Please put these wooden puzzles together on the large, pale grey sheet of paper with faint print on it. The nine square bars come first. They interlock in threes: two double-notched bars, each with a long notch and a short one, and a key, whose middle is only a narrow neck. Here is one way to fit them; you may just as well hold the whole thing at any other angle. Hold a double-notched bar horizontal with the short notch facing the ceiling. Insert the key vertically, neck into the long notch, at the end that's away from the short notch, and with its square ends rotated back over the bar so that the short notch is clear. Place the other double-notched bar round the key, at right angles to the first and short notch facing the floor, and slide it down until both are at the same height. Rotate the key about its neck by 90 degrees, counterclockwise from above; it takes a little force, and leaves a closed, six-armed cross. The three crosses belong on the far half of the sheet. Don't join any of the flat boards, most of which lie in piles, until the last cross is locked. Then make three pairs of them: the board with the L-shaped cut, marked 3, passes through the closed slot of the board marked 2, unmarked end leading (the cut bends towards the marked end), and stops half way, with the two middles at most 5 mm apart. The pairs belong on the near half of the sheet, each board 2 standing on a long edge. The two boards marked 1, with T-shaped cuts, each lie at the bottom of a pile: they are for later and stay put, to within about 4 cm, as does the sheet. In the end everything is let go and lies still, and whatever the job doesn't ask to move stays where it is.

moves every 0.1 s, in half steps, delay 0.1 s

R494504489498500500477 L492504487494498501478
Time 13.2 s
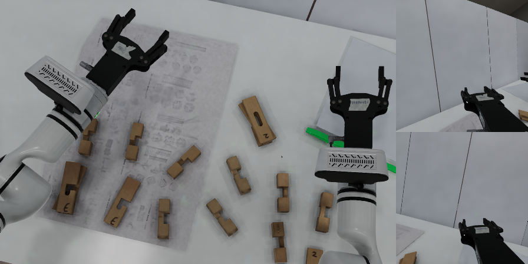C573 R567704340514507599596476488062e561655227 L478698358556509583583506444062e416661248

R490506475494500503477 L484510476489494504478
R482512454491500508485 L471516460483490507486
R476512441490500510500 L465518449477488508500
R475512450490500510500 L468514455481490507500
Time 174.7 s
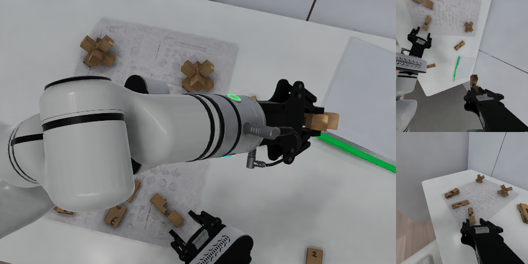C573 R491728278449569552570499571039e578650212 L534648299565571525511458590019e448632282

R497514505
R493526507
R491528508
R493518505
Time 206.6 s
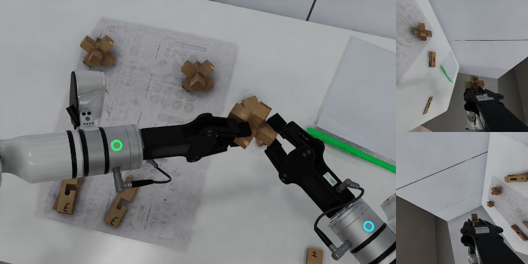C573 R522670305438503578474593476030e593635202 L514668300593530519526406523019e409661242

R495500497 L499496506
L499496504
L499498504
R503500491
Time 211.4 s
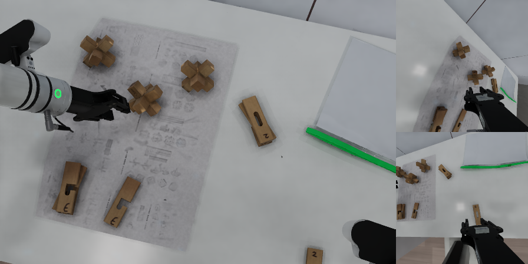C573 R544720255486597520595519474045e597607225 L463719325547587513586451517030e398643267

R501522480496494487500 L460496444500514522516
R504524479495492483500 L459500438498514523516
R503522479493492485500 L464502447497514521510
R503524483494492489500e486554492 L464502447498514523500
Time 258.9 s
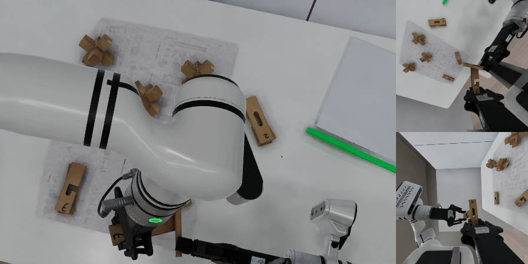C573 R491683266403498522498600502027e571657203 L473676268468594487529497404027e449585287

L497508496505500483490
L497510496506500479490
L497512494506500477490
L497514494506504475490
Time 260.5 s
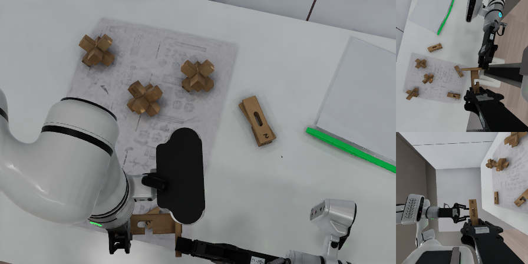C573 R491683266403498522498600501027e571657203 L473682272498600496503496400027e426585290

L511500502
hold
hold
hold
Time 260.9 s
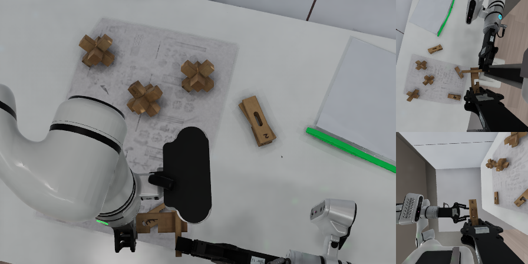C573 R491683266403498522498600501027e571657203 L475682273499600497503497400027e427585290

L514500500
L526502500498500498490
L522502500
L518500501
L518500501
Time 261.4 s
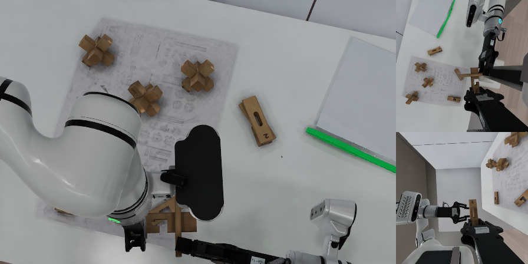C573 R491683266403498522498600501027e571657203 L478683273499600496503496400027e430586291

L518500501
L512500500
L510500500
L516500499
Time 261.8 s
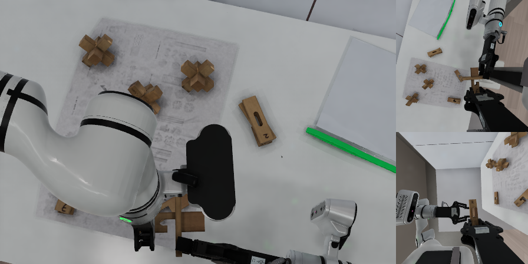C573 R491683266403498522498600501027e571657203 L481683273499600496503496400027e433587291

L514500500
L516500499
L518500499
L514500498
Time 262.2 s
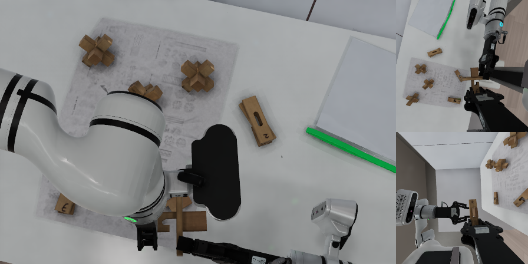C573 R491683267403498523498600501027e571657203 L482683273497600496503496400027e434587291

L510500498
L508500499
L508498499
L508498499
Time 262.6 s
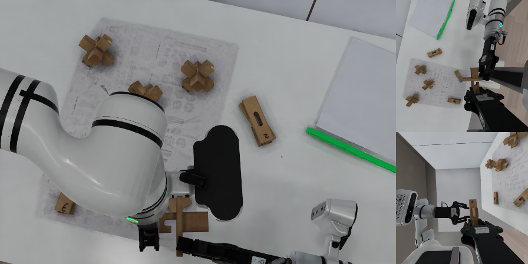C573 R491683267403498523498600501027e571657203 L482683273498600496503496400027e435587291

L508500499
L506500499
L506500501
L504500501
hold
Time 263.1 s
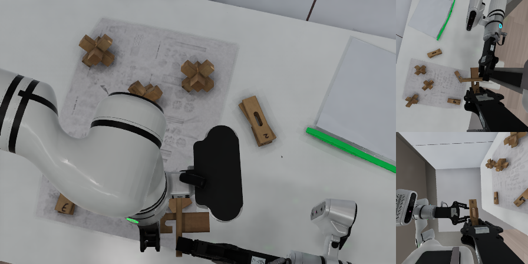C573 R491683266403498522498600501027e571657203 L483683273499600495503496400027e434587291

hold
hold
hold
R502504502 L494500501
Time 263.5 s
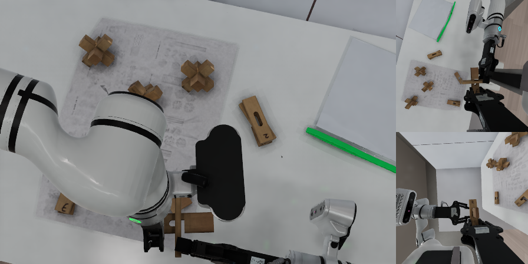C573 R491683266403497522498600502027e571657203 L484683273500600495503495400027e434587291

R502504502 L492500501
R502502502 L492500501
R502502502 L496500501
hold
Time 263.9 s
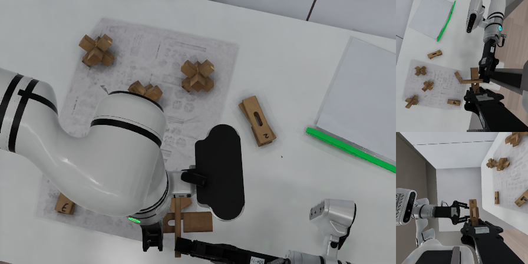C573 R491683266402497522498600502027e571657203 L483683273500600495503495400027e434587291

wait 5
L502500500
L504500499
hold
hold
hold
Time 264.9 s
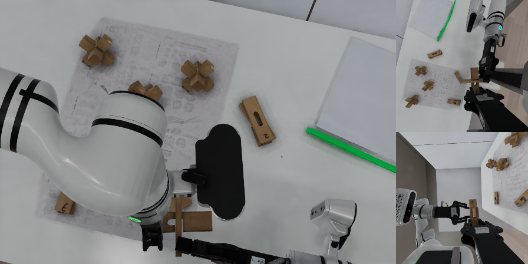C573 R491683266403498522498600502027e571657203 L483683273499600495503496400027e435587291

hold
R500502500500502500520
R500502500500502500520
R500500500500500500518
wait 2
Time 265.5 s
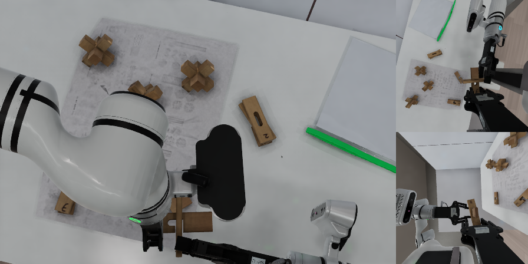C573 R491683266403498523498600501046e571657202 L483683273499600495503495400027e435587291

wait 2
R510500498
R520500497
R539506493
R555510490
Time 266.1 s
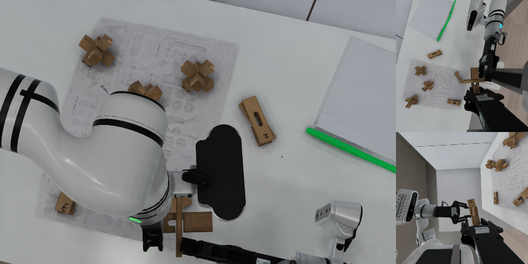C573 R494683266403497523498600502046e572656203 L483683273499600495503495400027e435587291

R566516497501500492500
R571518502502500487500
R547512504503500491500
R529514513504500485500 L493512509500494500490
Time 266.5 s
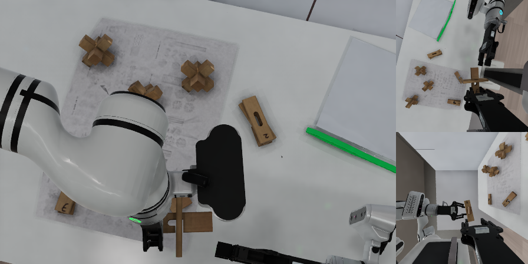C573 R506686265403502523503600503046e576653205 L483683273499600495503495400027e434587291

R522518523506498475500 L487522517498488502490
R520516531509498472500 L476540528497478505490
R511512531510498476500 L474550535497470507490
R504508522505498483500 L476540526499476504490
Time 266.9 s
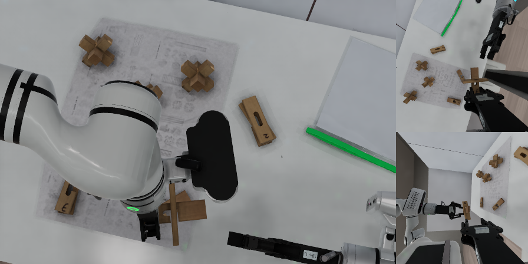C573 R510690269404517522518598506046e580650206 L481688277498600495514495401027e433590291

R504508522505498483500 L478540526499478504490
R504512526506498479500 L473548533497474505490
R502510522507498483500 L473544531497476505490
R501510520507498483500 L475544529497474505490
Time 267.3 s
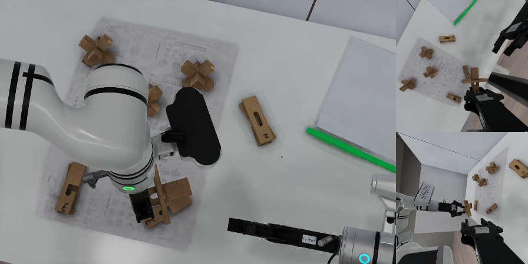C573 R511692275407528523531595510046e583647208 L476697284495600493531495405027e430596292

R502516524504498479500 L473550533497472507490
R502510522505496483500 L475544531497476507490
R502510522505496483500 L476544528497476505490
R506518523504498479500e502494514 L475552533497472505490
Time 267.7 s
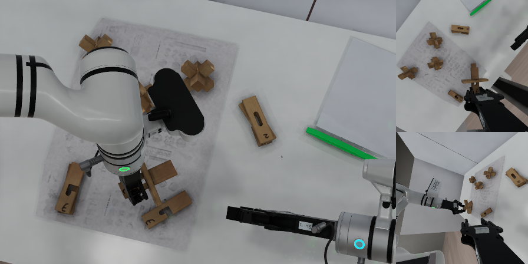C573 R512695279411539523543589514046e584645210 L471705290493599490547495412027e429602293

R504512522507498481500e500496510 L473548529497476505490
R500506524507498485500 L478550526499476504490
R502508526507498483500 L476558528499474504490
R506514525505498481500 L475562529497476507490
